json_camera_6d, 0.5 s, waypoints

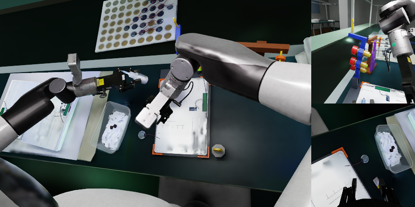R -8 39 725, -35 55 76, -79 -60 7, 46. L -66 -90 753, 98 -19 -4, 15 88 -45, 28. Camera 773, -34 -31 -89
{"right": {"position": [-0.008, 0.039, 0.725], "rotation": [-0.499, 0.579, -0.645, -0.793, -0.605, 0.071], "gripper": 0.046}, "left": {"position": [-0.066, -0.090, 0.753], "rotation": [-0.124, -0.431, -0.894, 0.155, 0.881, -0.446], "gripper": 0.028}}

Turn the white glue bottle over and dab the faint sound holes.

{"right": {"position": [0.022, 0.033, 0.657], "rotation": [-0.393, 0.031, -0.919, -0.259, -0.963, 0.079], "gripper": 0.046}, "left": {"position": [-0.046, -0.043, 0.631], "rotation": [-0.511, -0.319, -0.798, -0.028, 0.934, -0.356], "gripper": 0.000}}
